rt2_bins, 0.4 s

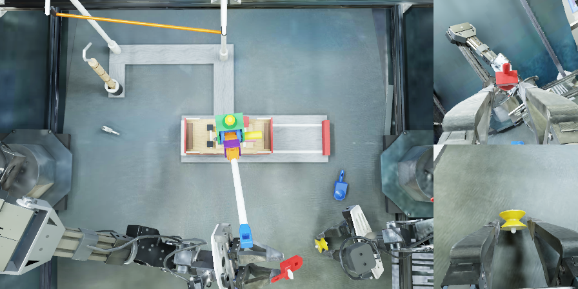R -165 -234 26, -23 69 -68, 94 35 3, 32. L -163 -96 229, -1 -94 35, -88 -16 -46, 25. Camera -3 4 857, 8 2 -100, 1 -100 -2

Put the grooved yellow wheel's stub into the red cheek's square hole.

0 127 130 159 120 167 93 255 128 128 128 128 128 128 255
